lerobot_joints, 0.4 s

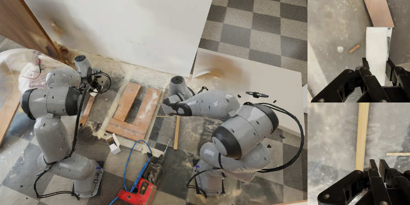R joints -29 -4 58 -147 4 138 31, 364 -192 114, -10 -7 -99, 12 99 -8, 13. L joints -15 24 16 -120 -10 140 41, 579 392 79, -2 0 -100, 57 82 -1, 33. Camera -118 -38 1192, 46 0 -89, -2 -100 0
{"right_j1.pos": -28.8, "right_j2.pos": -4.3, "right_j3.pos": 57.7, "right_j4.pos": -147.5, "right_j5.pos": 4.4, "right_j6.pos": 138.3, "right_j7.pos": 30.9, "right_grip.pos": 15, "left_j1.pos": -15.5, "left_j2.pos": 23.5, "left_j3.pos": 16.5, "left_j4.pos": -119.6, "left_j5.pos": -10.1, "left_j6.pos": 140.5, "left_j7.pos": 41.4, "left_grip.pos": 37}

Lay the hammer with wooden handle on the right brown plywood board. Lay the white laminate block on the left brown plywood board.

{"right_j1.pos": -28.2, "right_j2.pos": -7.1, "right_j3.pos": 56.9, "right_j4.pos": -152.3, "right_j5.pos": 8.5, "right_j6.pos": 143.1, "right_j7.pos": 28.4, "right_grip.pos": 56, "left_j1.pos": -21.6, "left_j2.pos": 18.7, "left_j3.pos": 15.5, "left_j4.pos": -126.0, "left_j5.pos": -8.0, "left_j6.pos": 142.5, "left_j7.pos": 32.8, "left_grip.pos": 0}
